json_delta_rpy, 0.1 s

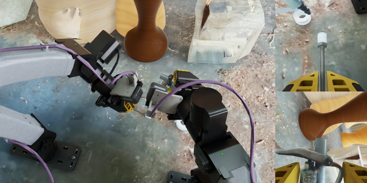R 221 -89 169, 81 49 -31, 45 -18 87, 48. L 164 14 89, -13 -69 -71, -99 17 1, 5. Camera -127 -81 708, 48 12 -87, 25 -97 0

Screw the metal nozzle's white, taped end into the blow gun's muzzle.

{"right": {"grip": 0.32}, "left": {"position": {"x": 16.8, "y": 13.1, "z": 13.8}, "rotation": {"roll": 1.3, "pitch": 0.2, "yaw": 1.0}, "grip": 0.00}}
